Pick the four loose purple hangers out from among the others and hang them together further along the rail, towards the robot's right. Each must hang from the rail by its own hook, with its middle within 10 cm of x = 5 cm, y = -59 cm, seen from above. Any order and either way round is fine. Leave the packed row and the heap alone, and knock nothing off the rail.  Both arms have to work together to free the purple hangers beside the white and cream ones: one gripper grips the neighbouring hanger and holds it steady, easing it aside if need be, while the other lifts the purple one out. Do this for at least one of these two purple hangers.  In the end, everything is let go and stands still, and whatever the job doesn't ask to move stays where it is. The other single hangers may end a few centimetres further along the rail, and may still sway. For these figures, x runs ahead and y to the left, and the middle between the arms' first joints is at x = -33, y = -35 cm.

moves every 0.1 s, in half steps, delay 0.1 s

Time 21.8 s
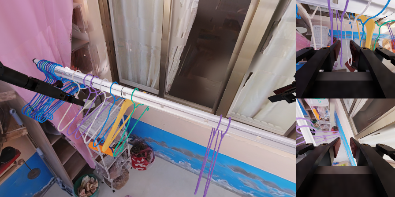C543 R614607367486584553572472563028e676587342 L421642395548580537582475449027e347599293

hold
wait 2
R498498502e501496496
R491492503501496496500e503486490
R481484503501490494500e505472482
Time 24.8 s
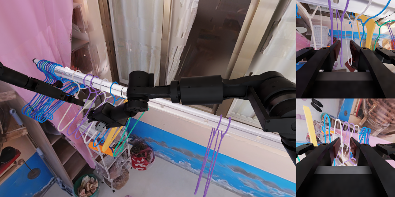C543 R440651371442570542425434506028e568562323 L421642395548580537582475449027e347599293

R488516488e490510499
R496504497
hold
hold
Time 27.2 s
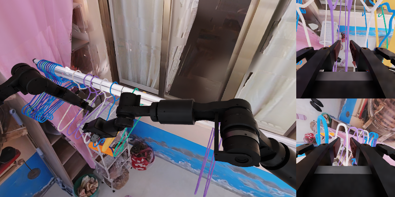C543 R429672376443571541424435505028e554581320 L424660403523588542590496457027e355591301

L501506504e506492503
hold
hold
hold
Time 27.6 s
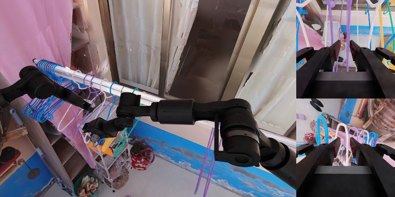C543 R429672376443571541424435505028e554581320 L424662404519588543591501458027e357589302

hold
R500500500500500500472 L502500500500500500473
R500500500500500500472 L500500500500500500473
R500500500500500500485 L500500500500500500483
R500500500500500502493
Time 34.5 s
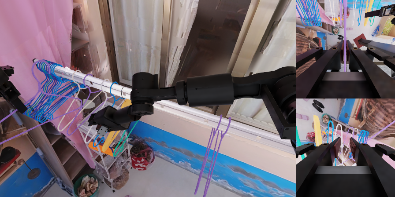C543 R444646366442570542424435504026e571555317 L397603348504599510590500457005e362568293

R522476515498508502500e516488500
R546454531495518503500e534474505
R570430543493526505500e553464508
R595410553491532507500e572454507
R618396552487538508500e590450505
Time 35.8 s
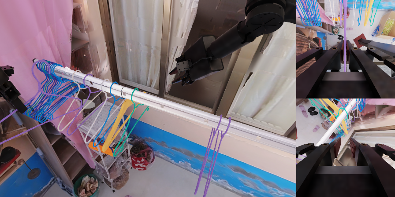C543 R530596383471577557483437576026e633538320 L397603348504599510590500457005e362568293

R693472466480548523500e639558519
R682488462482546524500e626574525
R667504464485544522500e606584532
R650516468485540520500e587592537
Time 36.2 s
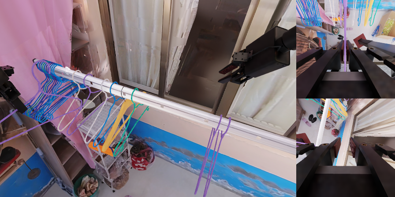C543 R570593376479581555524449583026e661550324 L397603348504599510590500457005e362568293

R634526469487538518500e569594541
R615532475489534519500e550594544
R596534480491530517500e536592544
R579536483494528515500e520582543
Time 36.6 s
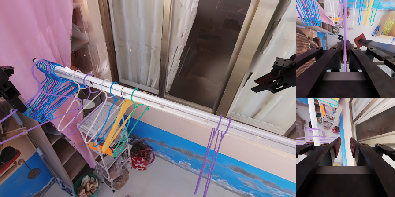C543 R598598370484584553553462576026e675569332 L397603348504599510590500457005e362568293

R564532489496524512500e508572540
R550528493497520510500e499560534
R537524495497516510500e496550528
R525518498499510508500e497538520
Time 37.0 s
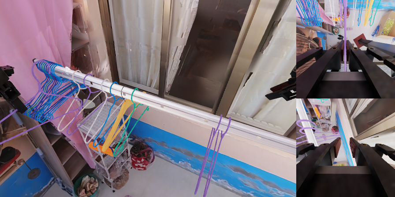C543 R611604368486584553569470566026e676582340 L397603348504599510590500457005e362568293

R514512500499506504500e496522512
R506504501e497508504
hold
hold
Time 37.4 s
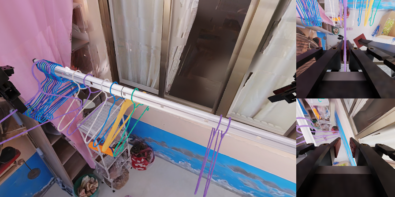C543 R613607367486584552572472564026e676587342 L397603348504599510590500457005e362568293

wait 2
L510498499e504498501
L539494498504498501495e511492506
L574488491e522486513
L606486483504502501495e538480520
L628490470506504501495e545478523
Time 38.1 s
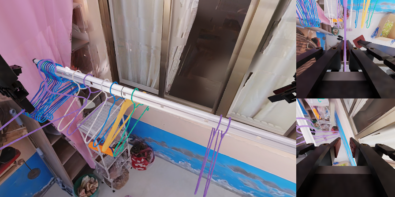C543 R614607367486584553572472564026e676587342 L407601346504599512591501459005e365566295

L640498454504504501495e551478526
L643506438e558478529
L636512425e563478527
L624520415498506502495e561482525
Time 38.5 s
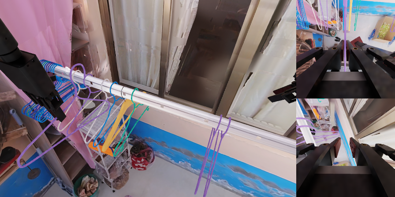C543 R614607367486584553572472564026e676587342 L436601336505599514592501460005e376562300

L604524414495506503495e557486525
L578524421495504503495e550490519
L556520438496504501495e536494515
L530514462e521498509
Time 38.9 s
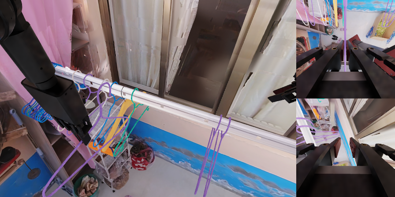C543 R614607367486584553572472564026e676587342 L456606319504599511591501458005e386559304

L510506485e508500503
L503502496
hold
hold
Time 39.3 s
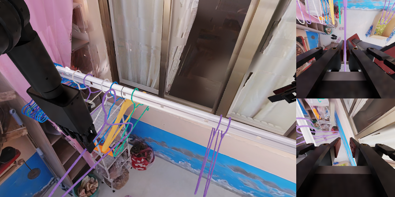C543 R614607367486584553572472564026e676587342 L458607316504599510590501457005e389559305

hold
L516502502e514496502
L557506509496502499495e547488509
L609518518492502501495e589482515
L650534526492502501495e625480515
L673552534e648488510
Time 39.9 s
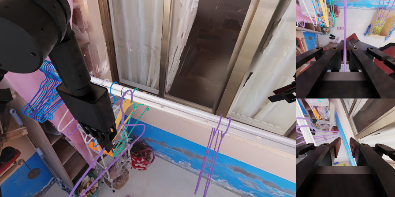C543 R614607367486584553572472564026e676587342 L474609318505600507590499456005e401557307

L681568537500498502495e660498501
L672578538e659510493
L648576536506500503495e640518486
L615566527510500503495e610520484
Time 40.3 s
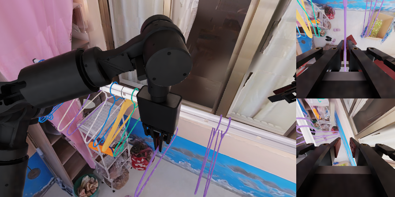C543 R614607367486584553572472564026e676587342 L510622325505600506590499456005e431557307

L568544516506500501495e567516488
L526520504e525506496
L506504501
hold
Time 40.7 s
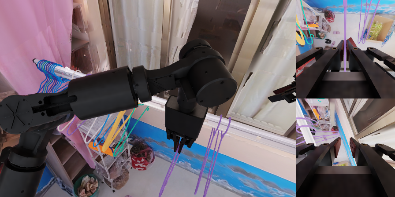C543 R614607367486584553572472564026e676587342 L523630329504599510590500456005e444559305

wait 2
L507504509
L516508516
L520512517
L520512517
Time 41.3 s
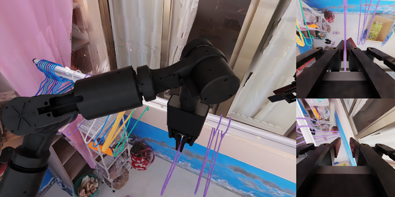C543 R614607367486584553572472564026e676587342 L525631331505599509590500456005e446560305

L518512517
L512510512
L514510512
L516512515
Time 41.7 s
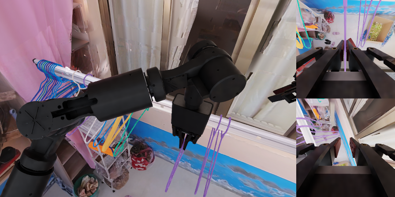C543 R614607367486584553572472564026e676587342 L529633334504599509590500456005e451563305

L518516515
L515512510
L514512512
L518514515
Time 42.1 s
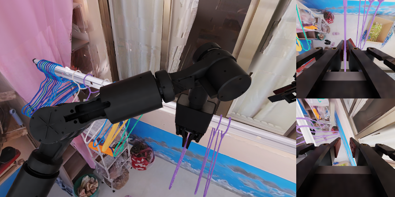C543 R614607367486584553572472564026e676587342 L532635336504599509590500456005e455566304

L515510510
L511510508
L513514510
L513520508
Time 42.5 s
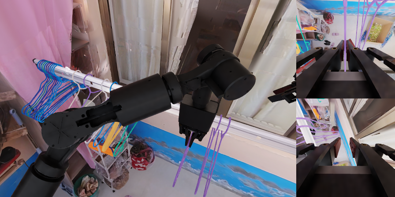C543 R614607367486584553572472564026e676587342 L535638339505599509590500456005e459568303

L512522504
L510524499
L509526495
L507518497
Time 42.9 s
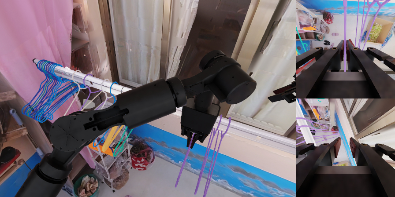C543 R614607367486584553572472564026e676587342 L537642340505599509590500456005e461571304

L508518499506500499495
L512522502511500496495
L514524502511502496495
L512522502513500496495e482480497
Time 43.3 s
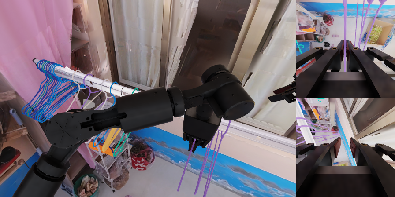C543 R614607367486584553572472564026e676587342 L540647339506599514590501457005e459570305

L510516499509500497495e486482496
L508516501509502495495
L512520504513500494495
L512520504513502496495
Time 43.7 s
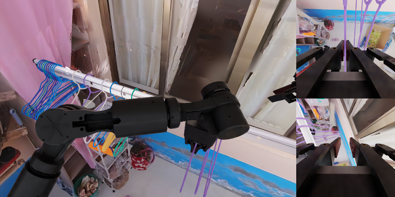C543 R614607367486584553572472564026e676587342 L542651340510597522590501457005e456567305

L512518504511502496495
L510516503509500495495
L506510503507500497495
L505510505507500497495
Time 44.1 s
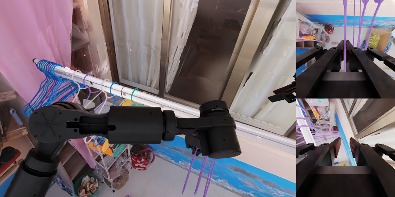C543 R614607367486584553572472564026e676587342 L545655340513595529590501457005e454565305

L507510505507500497495
L507510505507502497495
L507510505507500497495
L505508505506500499495
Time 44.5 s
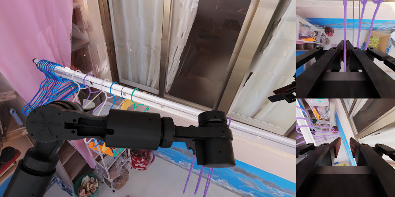C543 R614607367486584553572472564026e676587342 L546657341515593533590501457005e453564305

L505508505506500499495
L503506505
L504506503504502499495
L504506503
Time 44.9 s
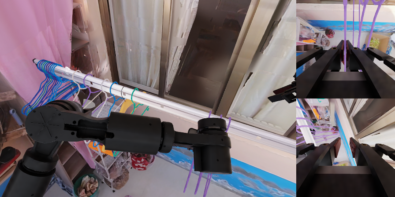C543 R614607367486584553572472564026e676587342 L547658342516592537590501457005e453564304

L504506503502500498495
L502504502
L502502502502500498495
L502504502
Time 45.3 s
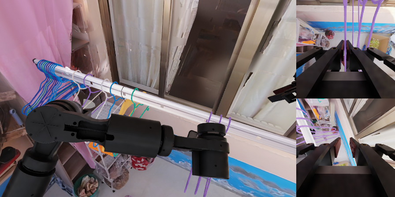C543 R614607367486584553572472564026e676587342 L548659342517591538590501457005e453564304

L502504502504500501495
L502504502
L502502502502500498495
L502504502
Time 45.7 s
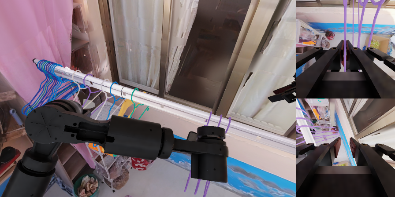C543 R614607367486584553572472564026e676587342 L548660343518590540590501457005e453564304

L502504502502502498495
L502504502
L502504502502500498495
L502504502
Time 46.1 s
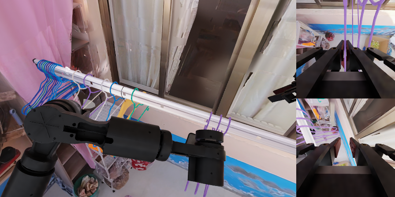C543 R614607367486584553572472564026e676587342 L549661344519589542590501457005e453563304

L502504502504500501495
hold
hold
hold
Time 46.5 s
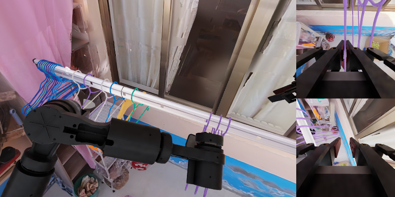C543 R614607367486584553572472564026e676587342 L549661344519588543590501457005e453563303

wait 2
L500502500500500500524
L500500500500500500524
L500500500500500500521
L500500500500500500505
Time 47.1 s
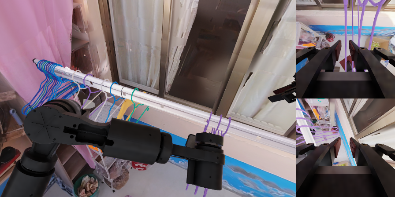C543 R614607367486584553572472564026e676587342 L549661344519588543590501457025e453563303

hold
hold
hold
L494478489
